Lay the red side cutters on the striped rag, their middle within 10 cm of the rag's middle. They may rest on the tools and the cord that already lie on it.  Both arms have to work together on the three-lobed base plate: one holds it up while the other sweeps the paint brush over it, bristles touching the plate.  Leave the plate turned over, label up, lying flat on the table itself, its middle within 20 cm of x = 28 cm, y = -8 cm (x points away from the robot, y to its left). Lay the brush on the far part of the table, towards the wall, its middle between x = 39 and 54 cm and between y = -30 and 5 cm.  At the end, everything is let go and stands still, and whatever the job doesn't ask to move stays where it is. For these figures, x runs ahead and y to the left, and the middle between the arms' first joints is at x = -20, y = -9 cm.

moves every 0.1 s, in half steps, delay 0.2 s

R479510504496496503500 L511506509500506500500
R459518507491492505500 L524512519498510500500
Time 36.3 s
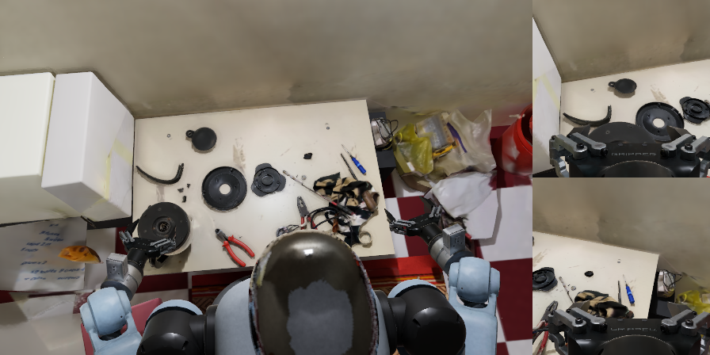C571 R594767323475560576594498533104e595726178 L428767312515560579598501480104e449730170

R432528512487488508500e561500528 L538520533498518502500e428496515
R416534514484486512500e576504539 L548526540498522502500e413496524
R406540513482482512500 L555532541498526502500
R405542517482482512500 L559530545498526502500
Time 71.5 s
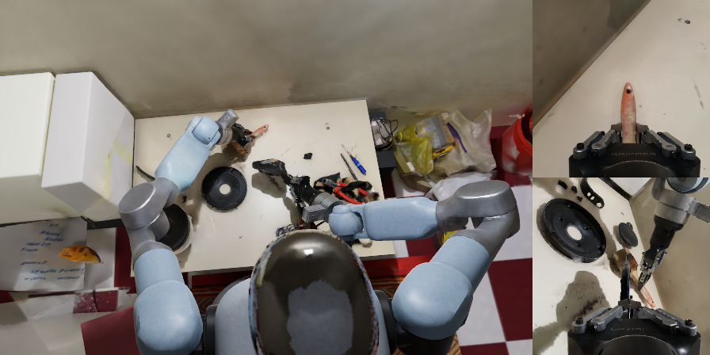C571 R512806359445549568510423563003e624713301 L492831404547582534559500419020e431727302

R482530514535488464498 L502498500500500500521
R484528512528492471498 L502498500500500500518
R489524511521494480498 L500500500500500500505
R493526509514496486498 L489472493
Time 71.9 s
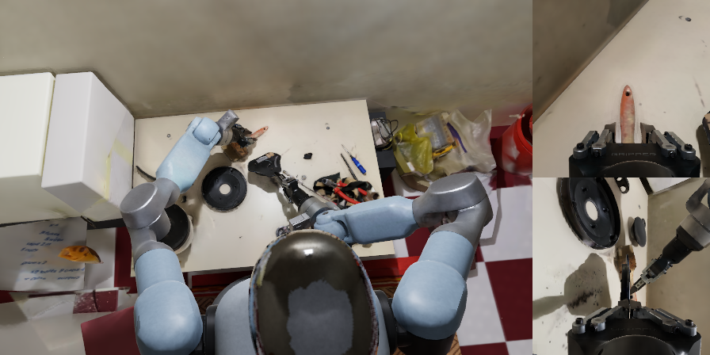C571 R507811362450544575486411543003e614718307 L492831404547582534559500419039e430727302

R495530509509496489498 L480446485
R497530510505498495498 L470420482
R501532510 L473408477505502495500
R502524504 L469400470507502491500
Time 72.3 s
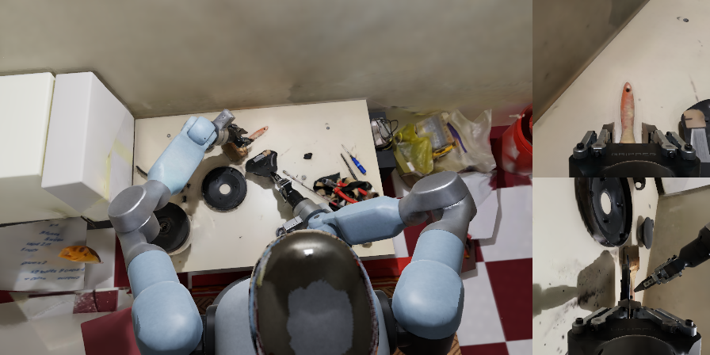C571 R505816364451542577478409536003e608722309 L487823401546582533559500419039e421724298

R502512502 L460402461507500491500
R504510498500500500514 L466414462507500491500
R504516497500500500510 L474428465505502493500
R507524491500500500516 L483448472505502495500
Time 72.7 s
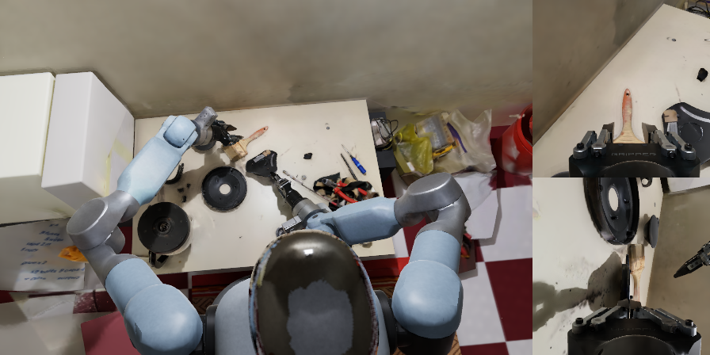C571 R505819365452542577478409536004e606724308 L478804395551578538559500420039e406718289

R508530487500500500509 L486458480
R508530487500500500506 L495480487
R507528491 L498492496
R505522493
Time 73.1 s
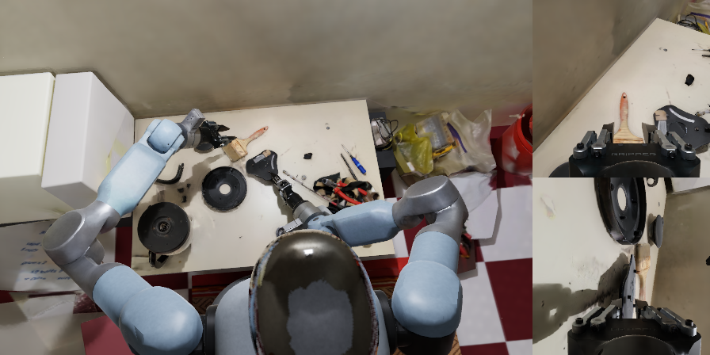C571 R506824363452542577478409535020e606726307 L475796391553576539559501419039e399715283

R505518495
R510512483
R518508472
R524506465
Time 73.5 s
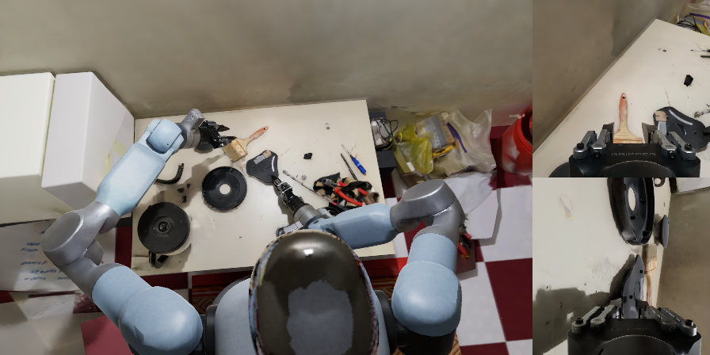C571 R506826362451541577478409535020e606728306 L475796391553576539559501419039e398714283

R522500464 Le497486506
R524478465 Le495484507
R525458461498498500500
R524434469496492502500
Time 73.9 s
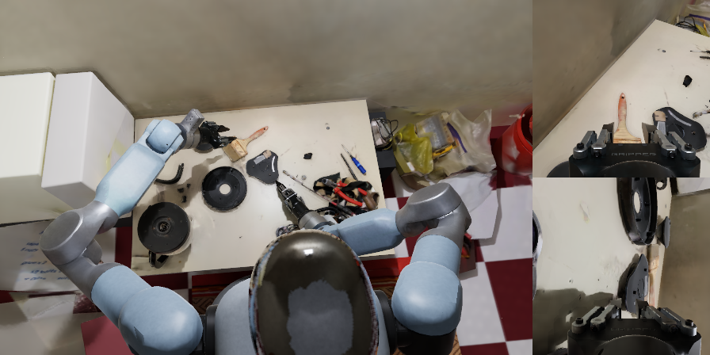C571 R511825356452542577478409535020e611726304 L475796391553576539559500419039e398713283

R521422478494486503500e571428495
R520422486493484505500e570428490
R520430488493486505500
R513446492496490503500
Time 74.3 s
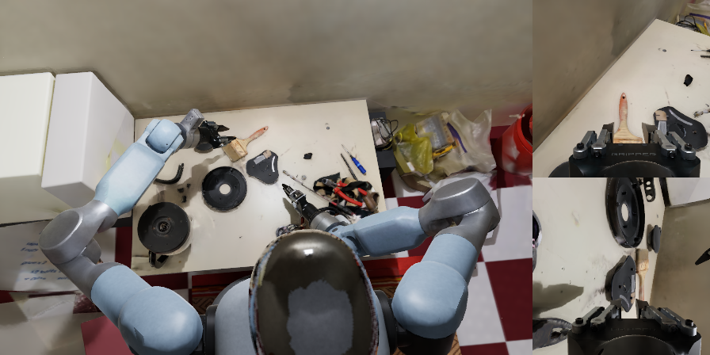C571 R516812351445544571476410537020e621715303 L475796391553576539559501419039e398712283

R511460493496494502500 Le497484508
R505482495 Le497484508
R502494500
hold
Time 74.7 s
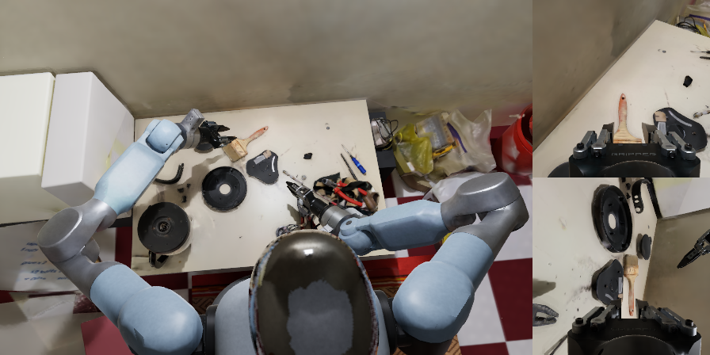C571 R518803350441545567475411538020e628706302 L475796391553576539559501419039e397711284

hold
hold
hold
hold
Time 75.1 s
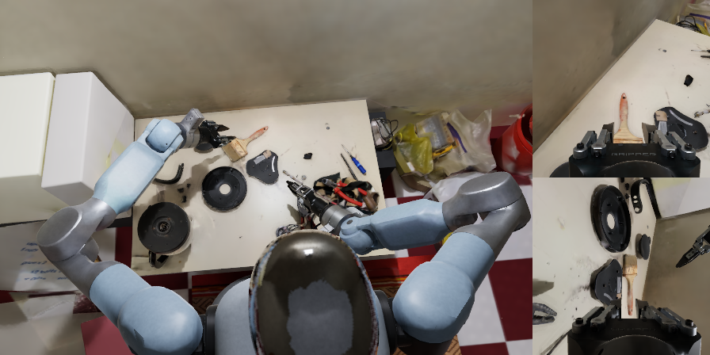C571 R518804349441545567475411538020e628706302 L475796391553576539559500419039e397711284

hold
hold
hold
hold
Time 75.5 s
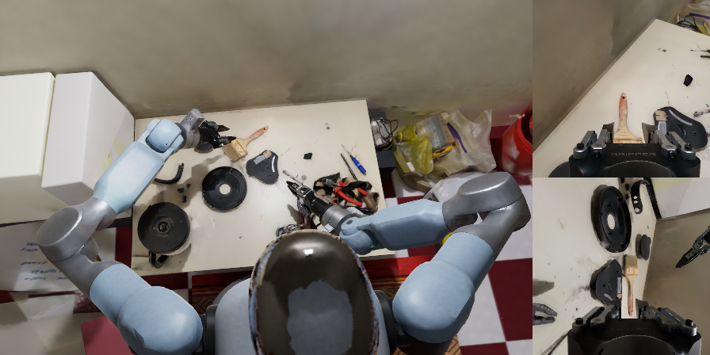C571 R518804349440545566475411538020e628706302 L475796391553576539559501419039e397711284

hold
hold
hold
hold
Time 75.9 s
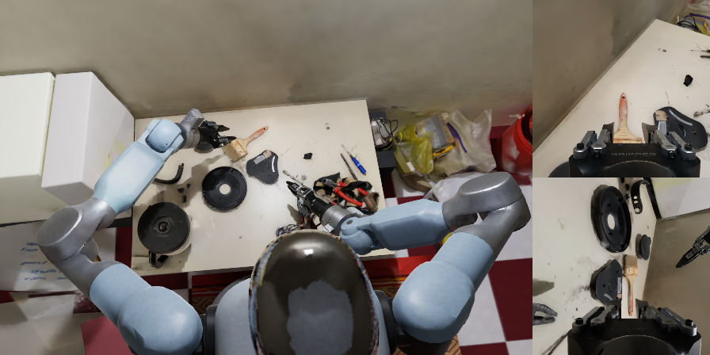C571 R518804349440545566475411538020e628706302 L475796391553576539559501419039e397710284

hold
hold
hold
hold
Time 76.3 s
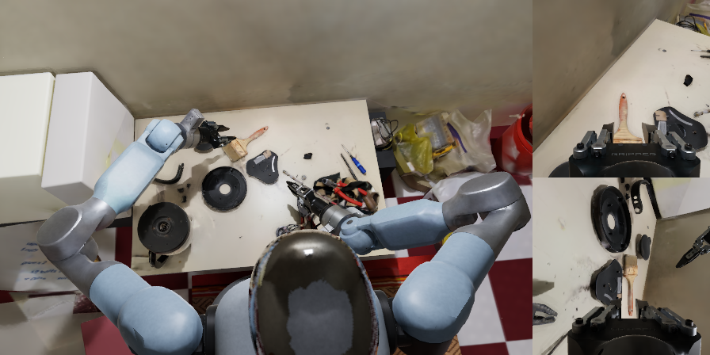C571 R518804349441545566475411538020e628706302 L475796391553576539559501419039e397710284

hold
hold
